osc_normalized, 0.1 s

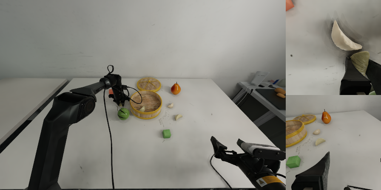R 171 -313 138, 92 -7 -38, -9 -99 -5, 100. L 482 175 14, 6 -2 -100, -23 -97 0, 25. Camera 19 32 529, 74 -2 -68, -1 -100 2

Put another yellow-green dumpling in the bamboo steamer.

[0.000, 0.000, 0.000, 0.000, 0.000, 0.000, -1.00, -0.005, -0.014, 0.091, -0.013, -0.029, 0.004, 1.00]
